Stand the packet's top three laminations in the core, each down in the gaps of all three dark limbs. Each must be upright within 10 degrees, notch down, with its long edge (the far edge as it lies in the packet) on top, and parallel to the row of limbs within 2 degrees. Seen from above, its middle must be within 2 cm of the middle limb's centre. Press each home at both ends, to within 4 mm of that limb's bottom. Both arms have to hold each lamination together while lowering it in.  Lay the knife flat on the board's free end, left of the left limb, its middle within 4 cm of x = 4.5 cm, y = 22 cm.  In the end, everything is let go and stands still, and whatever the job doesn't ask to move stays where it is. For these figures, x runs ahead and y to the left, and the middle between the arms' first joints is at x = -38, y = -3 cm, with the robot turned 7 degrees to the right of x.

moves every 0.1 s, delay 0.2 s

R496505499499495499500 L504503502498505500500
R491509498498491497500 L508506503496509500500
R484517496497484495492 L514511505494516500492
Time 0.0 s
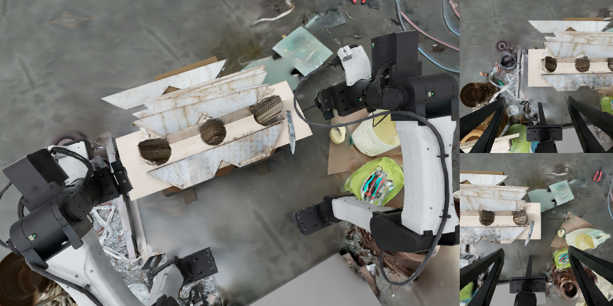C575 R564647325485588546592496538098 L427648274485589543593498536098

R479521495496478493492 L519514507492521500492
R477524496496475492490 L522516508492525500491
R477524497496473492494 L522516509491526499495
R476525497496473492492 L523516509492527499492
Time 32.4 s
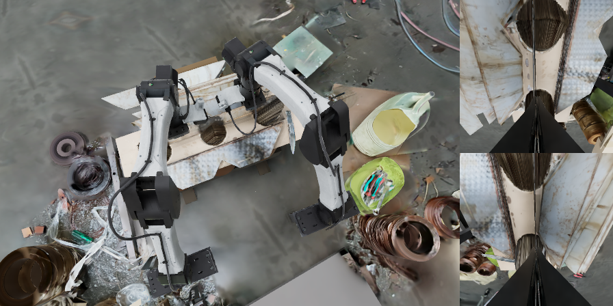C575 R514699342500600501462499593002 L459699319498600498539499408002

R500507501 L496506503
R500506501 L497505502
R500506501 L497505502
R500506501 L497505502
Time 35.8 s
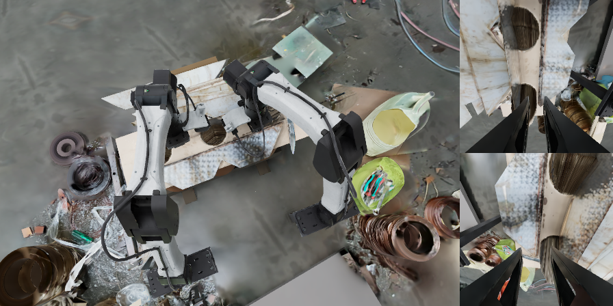C575 R520702322508599493455510589044 L464690307504600492541491409024

R495519493501509504500 L509496474491503499500
R495510494501509504500 L507494480494503500500
R495509494501508504500 L506494482494503500500
R494510495500508503500 L505494482494503500500
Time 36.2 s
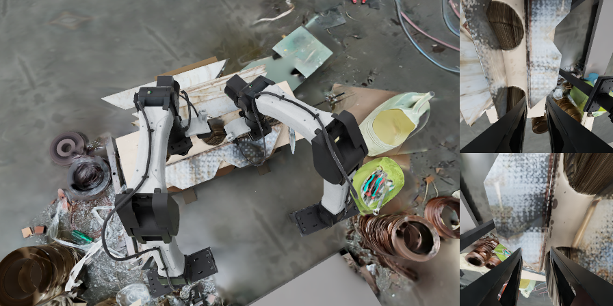C575 R521712321507600494456509589044 L466692302508598483540481411032

R495508494500508503500 L504495482494503501500
R494508495500508503500 L503495485496504502500
R495509494499508502500 L502494487497504502500
R495506494499508502500 L501494489497504503500
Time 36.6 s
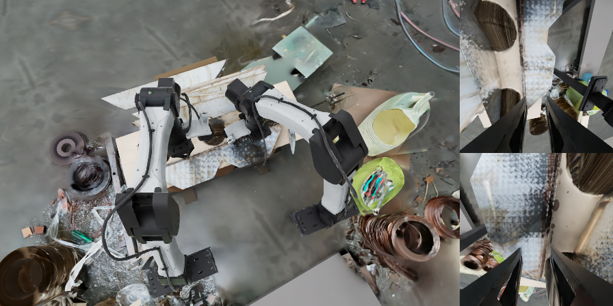C575 R521716321506600495456507590044 L467692300510597479540477411032

R495506494498508502500 L501493489498504503500
R495506494498508502500 L501493489498504503500
R494505495499508502500 L501493490498504503500
R495506495499508502500 L499493492499503503500
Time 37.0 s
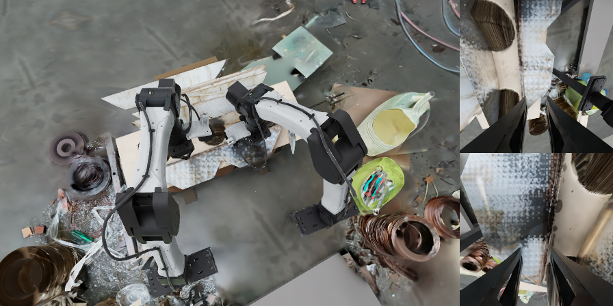C575 R521718321506600495456507590044 L467692299510597478540476412032

R495506495499508502500 L497494496500502503500
R495505495499508502500 L496497498
R495502494498508502500 L497499499
R495502494498508502500
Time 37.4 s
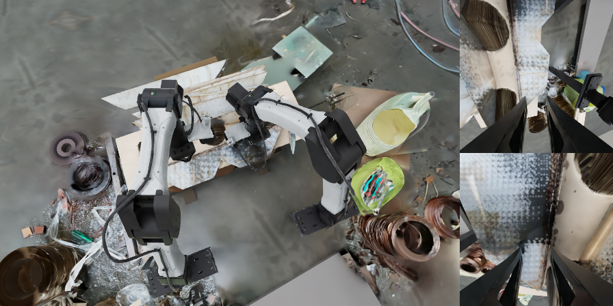C575 R521720321505600495456507590044 L468690297508597477539475411032

R495502495498508502500
R495502495498508502500
R495502495498508502500
R495502495498507502500
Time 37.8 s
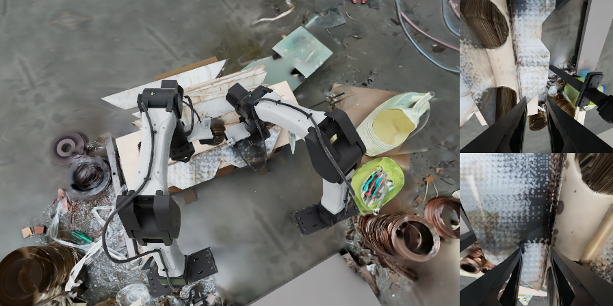C575 R521720321505600495457507590044 L467690297507597477539476411032

R495502495498506501500
R496501495498504501500
R496501495499503501500
R496501495
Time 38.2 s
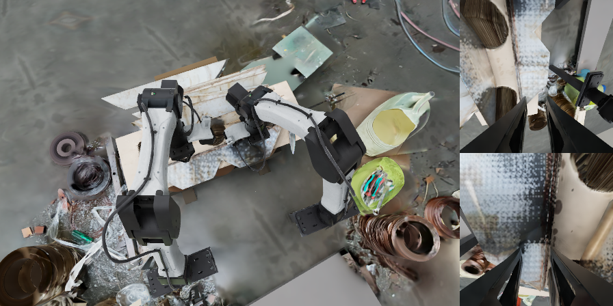C575 R520720321505600495461507592044 L467690297507597477538476411032

R497501495
R497501496
R497501496
R497501496
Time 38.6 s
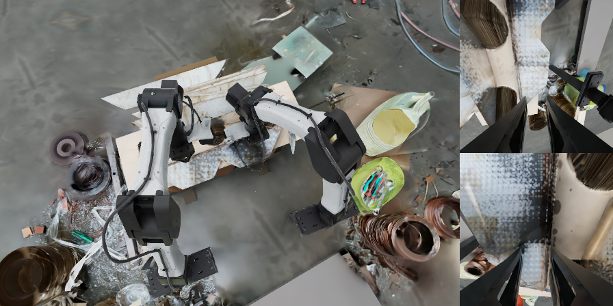C575 R520720321505600495463507593044 L467690297507597477538476411032

R497501496
R497501496
R497501496
R497501496
R497501496
R498501496
R498501496
R498501496
R498501496
R498501496
R498501496
R497499496
R496497495
R496497495
R496497496
R496497496499499501468
R496496496499499501468
R497497498499499501482
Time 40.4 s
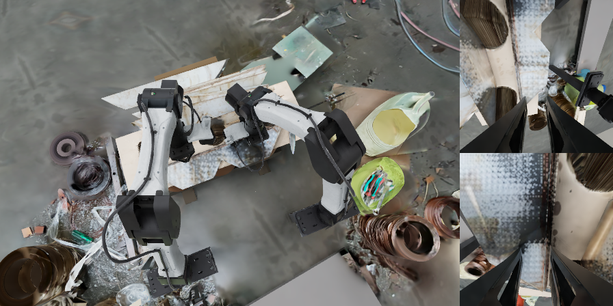C575 R520720320505600494463507593030 L467690297507597477538476411032

R501498498
R500495499
R500493500
R499487501
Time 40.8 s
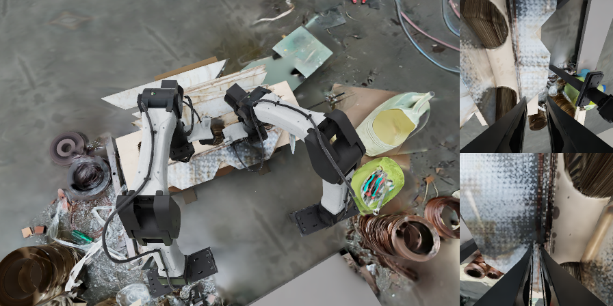C575 R519720320503600495463506593013 L467690297507597477538476411032

R498482506
R497478511504500501500
R496477514505500502500
R498479510507500502500
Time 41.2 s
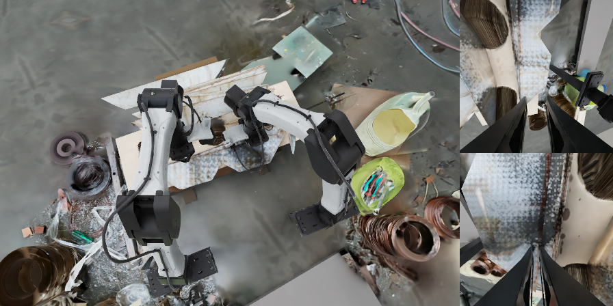C575 R519718317504599489463511592013 L467690297507597477538476411032

R499480507508500502500
R504482493513502504540
R509483480518504505540
R510482486516504504540
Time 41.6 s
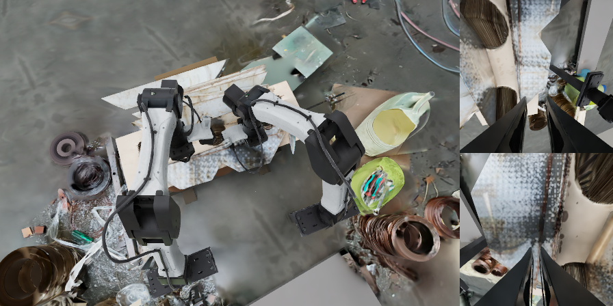C575 R518717315503599490462510592032 L467690297507597477538476411032

R510484490516506503540
R511490493517507502537
R514492488516507501517
R510488498514506501500
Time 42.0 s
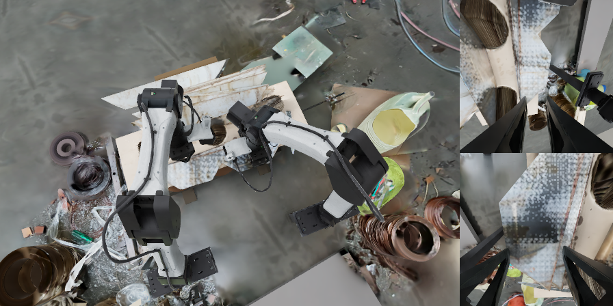C575 R520717304498600500463499593094 L467690297507597477538476411032

R508489505513506501500
R507492507512505501500
R506496508511504501500
R505497511510503501500
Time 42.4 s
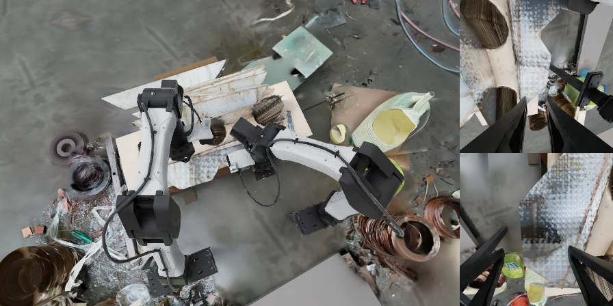C575 R522718299497600506466493594097 L467690297507597477538476411032

R503496514509503501500
R503496514508503500500
R503497514508502500500
R504499513508502499500
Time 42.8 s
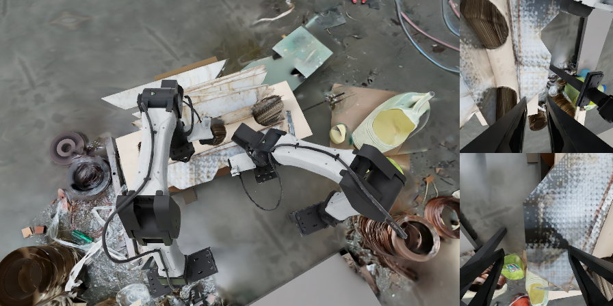C575 R522720299496600508467491594097 L467690297507597477538476411032

R505500513507502499500
R504498513507502499500
R504497512507502498500
R505497512506502498500
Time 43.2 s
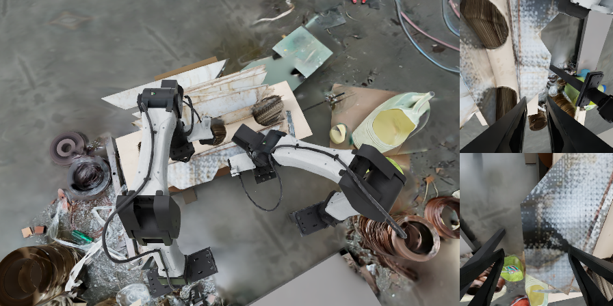C575 R522721299495599509467489594097 L467690297507597477538476411032

R505497512506502498500
R505497512506502498500
R505497512506502498500
R505497511505502499500
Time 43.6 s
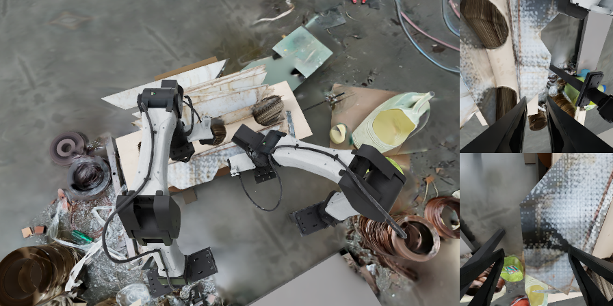C575 R522721299495599510468489594097 L467690297507597477538476411032

R504497508504501499500
R502497505
R501497504
R500497503
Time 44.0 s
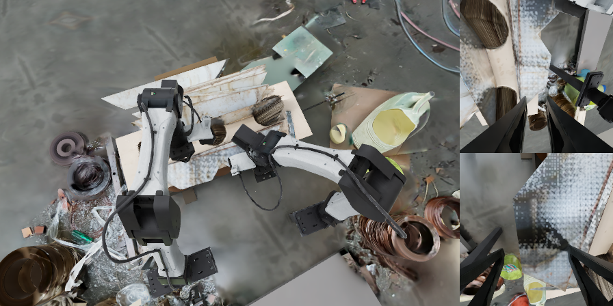C575 R523721301497599514468486594097 L467690297507597477538476411032

R499497502
R499497501
R499497501
R499497501
R499497501
R498498500
hold
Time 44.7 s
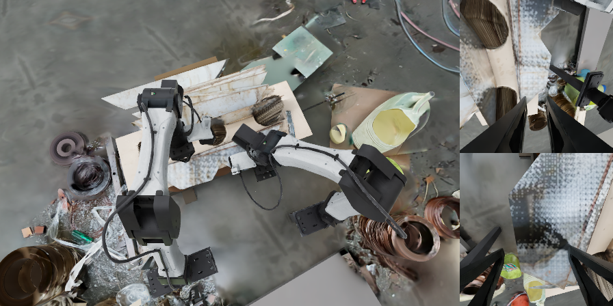C575 R523720302497599515468485594097 L467690297507597477538476411032

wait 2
R499500506
R499500511500498501500
R499500511
R496500512
R493500511
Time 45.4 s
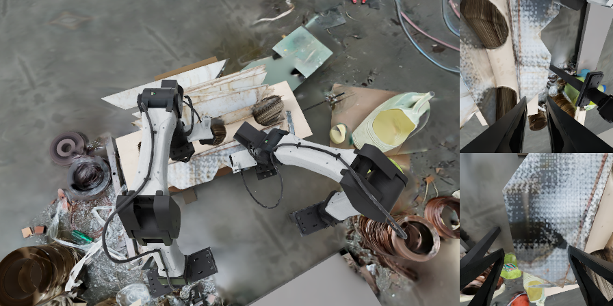C575 R524720304497599515469484594097 L467690297507597477538476411032

R492501511
R492502510
R492503510
R492503508
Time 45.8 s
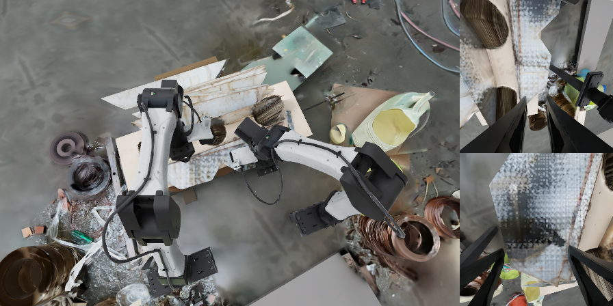C575 R524720306496599516468484593097 L467690297507597477538476411032

R493503506
R494503505498499500500
R494504505496499500500
R494504505495499499500
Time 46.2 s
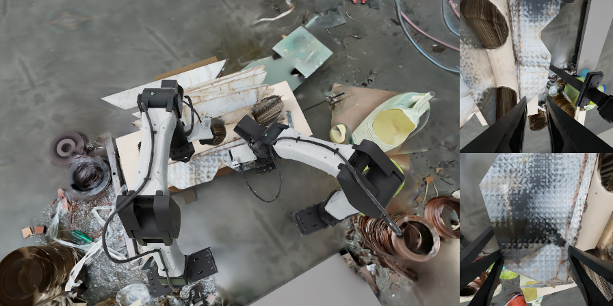C575 R523720308496599516467483593097 L467690297507597477538476411032

R495504503493499498500
R494504502493499498500
R494504501492499499500
R495504501492499499500
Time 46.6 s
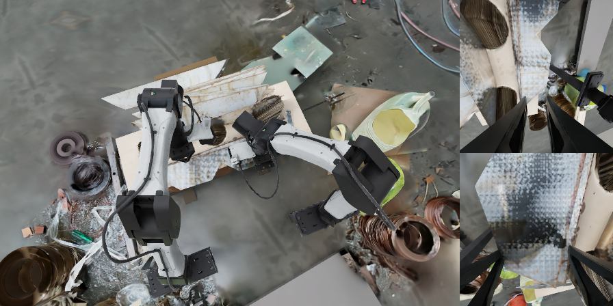C575 R523720309498599513467487594097 L467690297507597477538476411032

R495503501494499500500
R495503500496499500500
R495503500497499500500
R495503500497499500500
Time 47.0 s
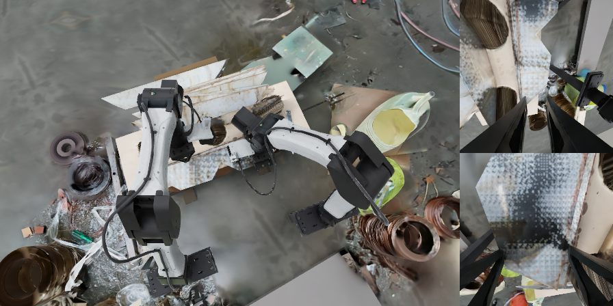C575 R523720309499600509467492594097 L467690297507597477538476411032

R495503500497499500500
R497503500
R498502500
hold
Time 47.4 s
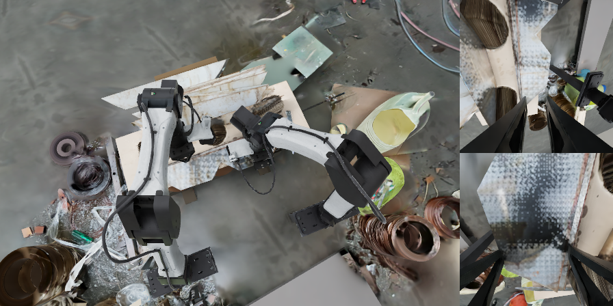C575 R522721309499600507467493594097 L467690297507597477538476411032

hold
hold
hold
R501501499499500500489
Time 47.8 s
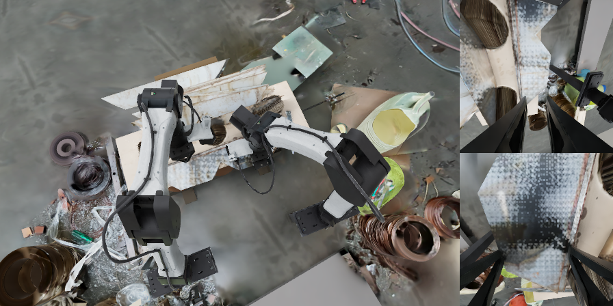C575 R521721310498600506466494594097 L467690297507597477538476411032

R501501499499500500489
R501501499499500500492
R501501499500500500492
R501501499500500500492
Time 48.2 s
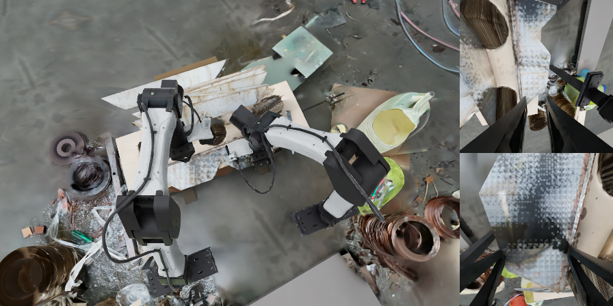C575 R521721310498600506466494594095 L467690297507597477538476411032

hold
R501501498
R501501498
R501501498
R501501498
R501501498
R501501498
R502501498
R502501498
R502501498
R502501498
R501501498
R502501498
R500493499501499500476
R499485500503498501490
R498478501509498504490
R498471502514499507490
R496466505522499510490
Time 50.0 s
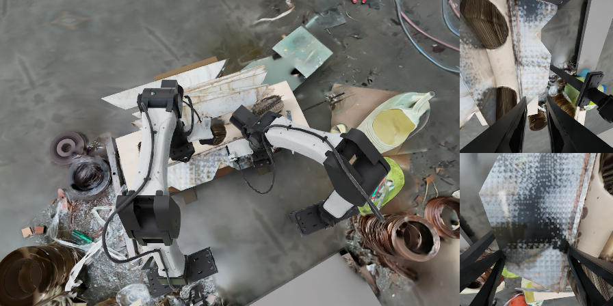C575 R523720308499600505466495594095 L467690297507597477538476411032

R491464509527500513490
R494468510528501512490
R497472512528503511490
R499475514528504510490
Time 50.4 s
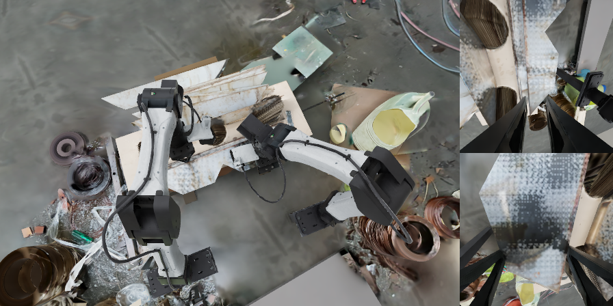C575 R523714307488596525465472589095 L467690297507597477538476411032

R500474516528504510490
R501475517529504511490
R502476518529504511490
R503478515529503510490
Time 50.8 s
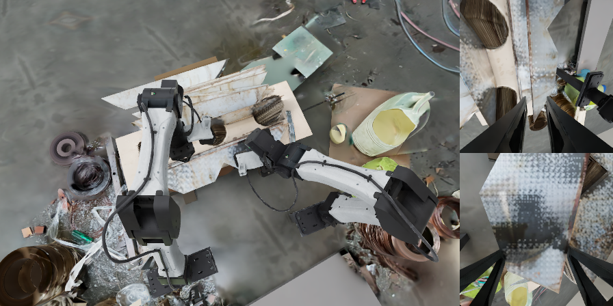C575 R523712309478585548470447579095 L467690297507597477538476411032

R504480514529503509490
R504481511529503509490
R505482509529504509490
R506483505527505508490
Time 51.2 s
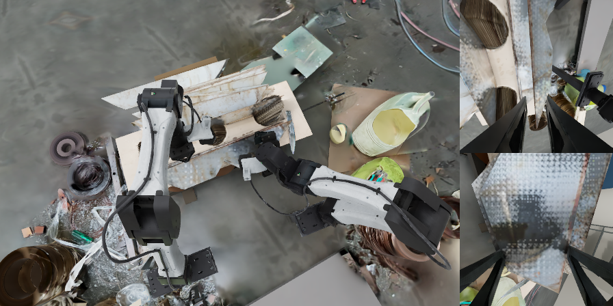C575 R524710312468565569477424561095 L467690297507597477538476411032

R507485502525505507490
R506487504517506503490 L501506498498500499500
R506489505510506500490 L501510497496500498500
R505489507506506500490 L501511496496500498500
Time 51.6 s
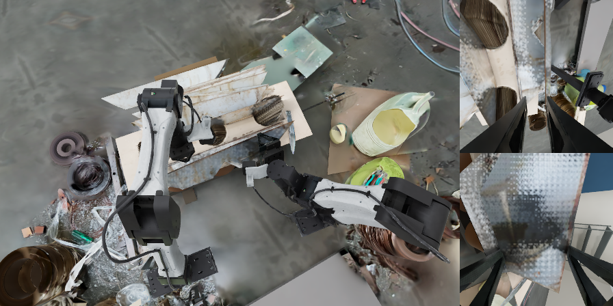C575 R525709311461544581484410541095 L467690297507597477538476411032

R502489506505506502490 L501515495495501498500
R501489506504505503490 L501518494494501498500
R501489505504505503490 L501520493493501498500
R500489505503504504490 L501521493492501498500
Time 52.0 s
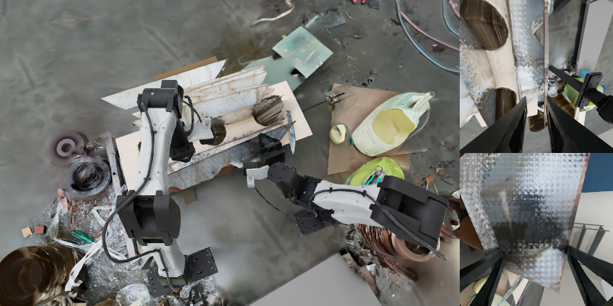C575 R526709311464543583483410539095 L468691296509597476538474411032

R498490504502503504490 L501521494493501498500
R496491503502502504490 L500520494494500498500
R495492502501501504490 L500519494495500499500
R495493502501500504490 L500517494495501499500
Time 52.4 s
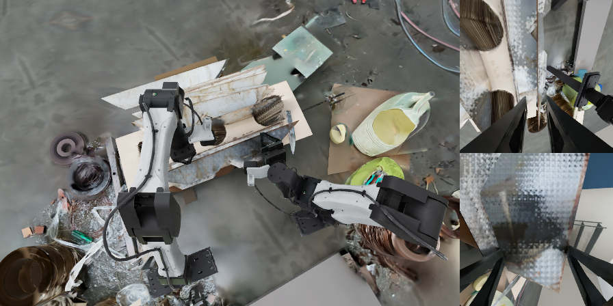C575 R527708312467541585483409538095 L468693296510596473538472412032

R496495501 L500514495495501499500
R496495501 L500513495495501499500
R497497501 L499513496496500499500
R497497501 L499513496496500499468
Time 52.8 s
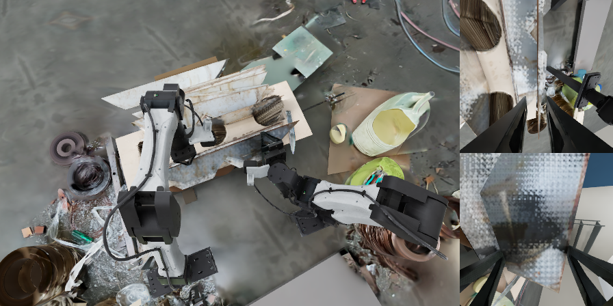C575 R527707312467540586486408537095 L469694295510596473537471412032

R497497501 L499513496496500499468
R497497501 L500511496496501499490
R497497501 L500508497497501500500
R497497501 L500506498
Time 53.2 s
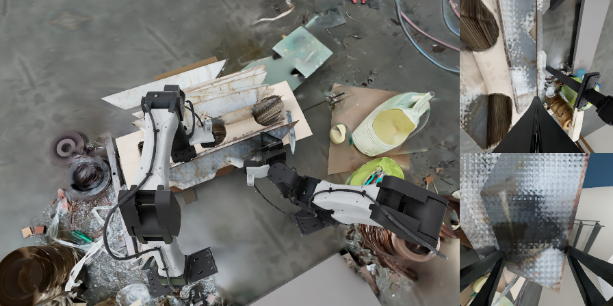C575 R527707312467540586484408536095 L469695295510595471537469412000

R497497501499501503490 L500504499
R497497501499501504490 L500502500
R497496501499501504490
R496495501500501504490
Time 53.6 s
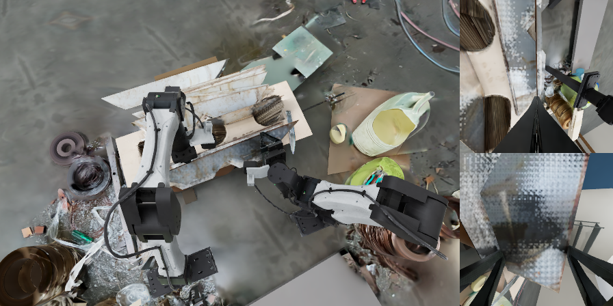C575 R527707312467540585483409537095 L469697294510595469536468413000

R496495501500501504490
R497495501500501504490
R497495501500501504490
R497495501500501504490
R497495502500501503490
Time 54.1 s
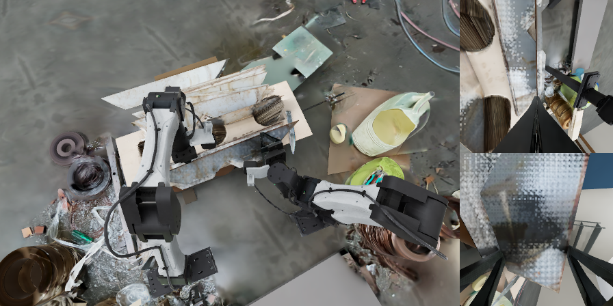C575 R527708312467541585483409537095 L469697294510595469536467413000

R497495502500501503490
R497495502501501503490
R498495502501501503490
R498495501501501503490
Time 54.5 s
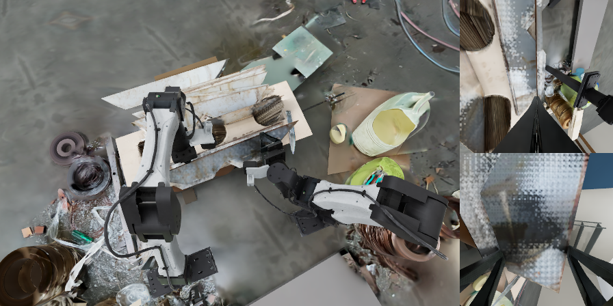C575 R527708312467541585483409538095 L468697294510595469536468413000

R498496501501501503490
R498495501501501503490
R498496501501501503490
R499496502
R499496502
R500497502
R500497501
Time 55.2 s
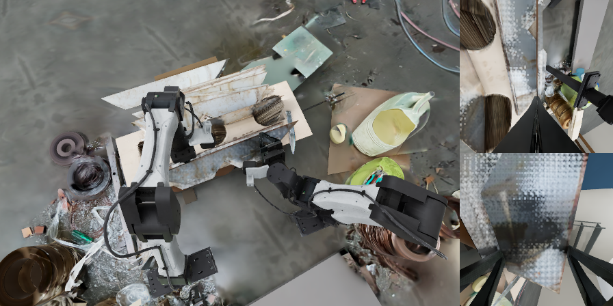C575 R526707312466541585483409537095 L468697294510595470537468413000

R500498501
R500498501
R500498501
R501498501 L501501499
R501498501 L501501499
R500498501 L501501499
L501502499
L501502499
L501501498
L502501498
L502502498
L501502498
L501502498499500499520
L502501498499500499520
L502501497499500499513
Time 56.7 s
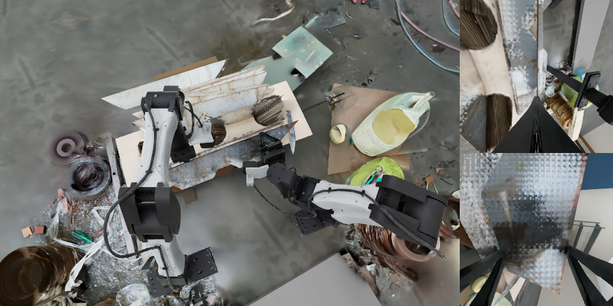C575 R526707312466540585484409537095 L467697295510595471537470412006

R501499501 L505501495
R501499501 L505501495
L505501495
R501499501 L505504494
L506507494
L506509492
L506510491497500499500
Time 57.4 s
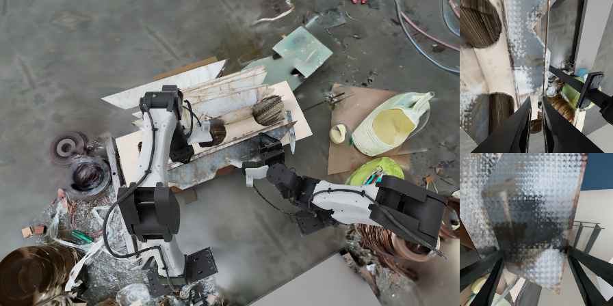C575 R526707312465540585483408536095 L467697296509595472538470412019

R501499501499502503490 L506507491497500499500
R500499501499502503490 L506505491497500499500
R500499501499502503490 L506505491497500499500
R500499501499502503490 L506505491497500499500
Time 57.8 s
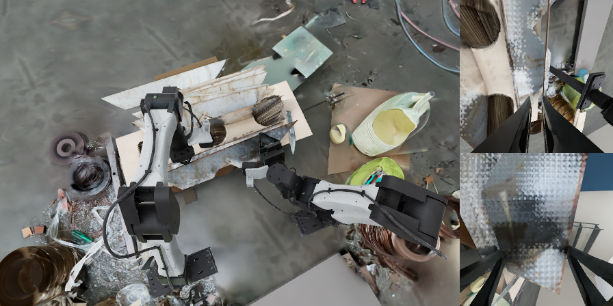C575 R526707312466540585482409536095 L467698296510595472538470412019

R500498501499502503490 L506505491497500499481
R500499501499502503490 L506505491497500499481
R500497501499501503490 L504506495498500500495
R500497501 L502507496
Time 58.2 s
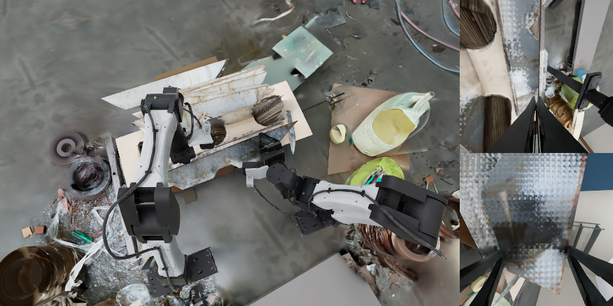C575 R526708312466541585482409537095 L468698294511595470537468413000

R499497501500501503490 L502507497
R499498501500501503490 L502507496
R499498501 L502507496
R499498501 L502507496
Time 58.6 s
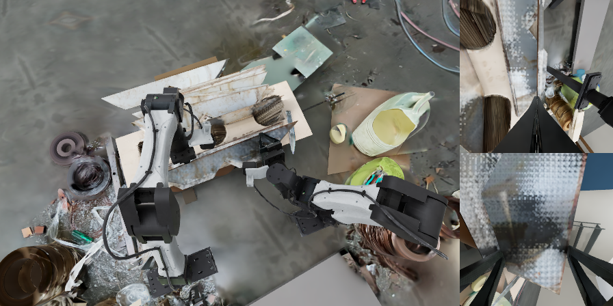C575 R526707312466541585482409537095 L468698294511595470537468413000

R499498501 L502507496
R500498501 L502507496
L502507496
L502507496
L502507496
R500499500499501503490 L502507496
R500500500499501503490 L502507496
R500500500499501503490 L503507496
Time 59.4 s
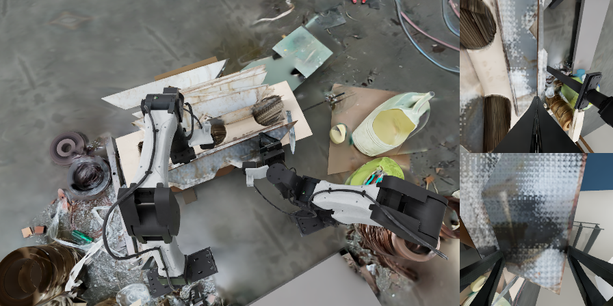C575 R526707312466541585482409536095 L468698294511595470537469413000

R500500500499501503490 L502507496
R500500500498501503490 L502507496
R500500500498501503490 L503507496
R500500500498501503490 L503507496
R500500500499501503490 L503507496
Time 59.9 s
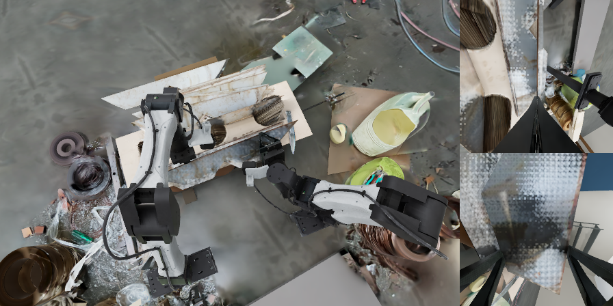C575 R526707312466540585482409536095 L468698294511595471537469413000

R500500500499501503490 L502500498
R500500499499501503490 L501493501
R500500499499501503490 L499486506502500501500
R500503498 L498482507505500503500
R499506497 L498486503504500503540
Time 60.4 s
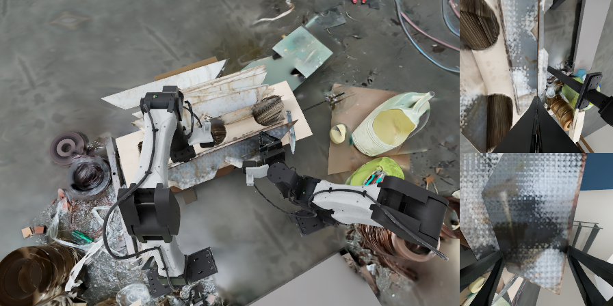C575 R526705313466538586484408535095 L468695296511595472537470412000

R499507497497499499490 L499488499502500503540
R501509497497499498490 L500491496501500502527
R514537489495496480490 L499491498502500502505
R515537489496496480490 L500492498
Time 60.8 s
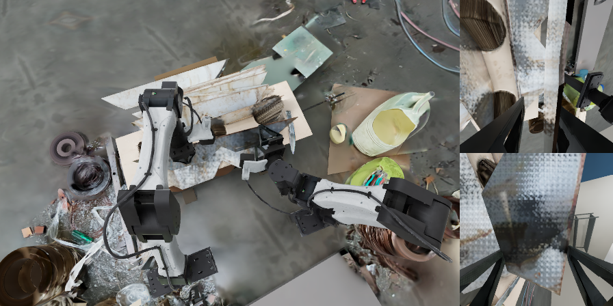C575 R522697315463530588504406534095 L467693297509596474537472411041

R514535490497496480490 L500492498
R513531491498495480490 L499492498
R510523493499495482490 L499492498
R504511495502495487490 L499492498
